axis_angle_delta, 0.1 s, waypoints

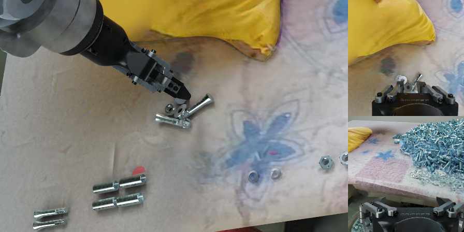R 297 -330 111, 78 23 -58, 26 -96 -3, 103. L 559 214 35, 5 -5 -100, -64 -77 0, 28. Camera 109 -233 710, 46 49 -74, 4 -84 -54

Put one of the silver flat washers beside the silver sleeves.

left position: 0.5 0.6 0.0; rotation: 0.03 -0.01 1.00 1.9; gripper: 2.8
